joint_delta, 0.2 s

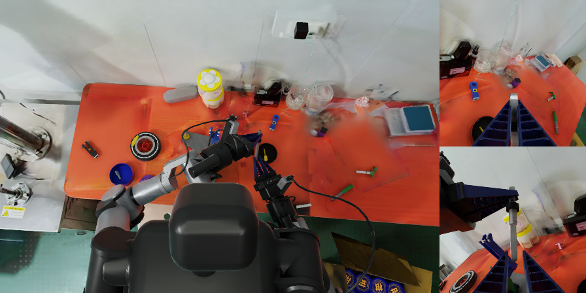R joints 27 -28 17 -109 0 -31 -47, 334 -178 192, 92 36 15, 38 -80 -46, 21. L joints -39 22 -48 -111 16 39 37, 404 -180 257, 55 -79 -27, -62 -60 51, 10. Camera 41 -34 1244, 31 0 -95, -1 -100 0

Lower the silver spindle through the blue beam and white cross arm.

R491503502499499509501499 L500500500500500500500490
